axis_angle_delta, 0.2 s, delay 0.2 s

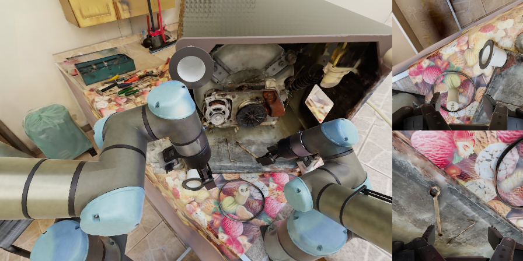R 301 -306 116, 42 32 -85, -60 80 0, 78. L 161 -54 234, 6 -27 -96, 98 22 0, 65. Camera -121 2 717, 70 -5 -72, -8 -100 0

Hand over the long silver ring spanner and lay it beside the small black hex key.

right position: -0.8 0.2 0.5; rotation: 0.09 -0.04 0.99 0.6; gripper: 8.8
left position: 0.0 0.0 0.0; gripper: 6.5
